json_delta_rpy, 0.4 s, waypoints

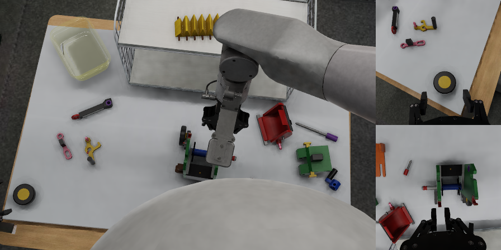R 379 -6 155, -22 2 -98, 5 100 1, 13. L 207 449 69, 39 -59 -71, -87 -49 -7, 61. Camera 96 34 1021, 32 4 -95, 11 -99 0

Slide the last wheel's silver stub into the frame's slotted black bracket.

{"right": {"position": {"x": 0.2, "y": -0.3, "z": -0.3}, "rotation": {"roll": -0.1, "pitch": -0.1, "yaw": 0.1}, "grip": 0.18}, "left": {"position": {"x": -2.9, "y": 5.7, "z": -7.9}, "rotation": {"roll": -2.5, "pitch": 3.2, "yaw": 1.0}}}
